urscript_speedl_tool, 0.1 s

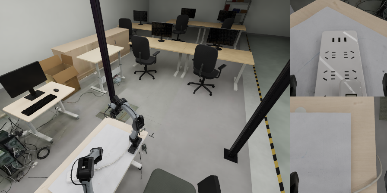R -307 1040 1027, -44 88 21, 43 0 90, 98. L -536 1239 575, -81 53 -24, -27 1 96, 97. Camera 1338, 0 62 78, 100 0 0

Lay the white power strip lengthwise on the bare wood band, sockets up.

speedl(in_tool([0.000, 0.000, 0.000, 0.00, 0.00, 0.00]), a=5) # right
rq_move(0) # right
speedl(in_tool([-0.070, -0.001, 0.019, 0.02, 0.00, 0.01]), a=5) # left
rq_move(1) # left
